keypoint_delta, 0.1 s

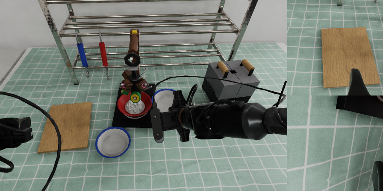R 88 450 348, -14 74 66, -15 -67 73, 4. L -270 313 220, -3 61 79, 100 0 3, 34. Camera 528, 0 72 69, 100 1 0

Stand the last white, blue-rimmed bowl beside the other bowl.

R490507465498498501499505495 L500500500505500500496500500
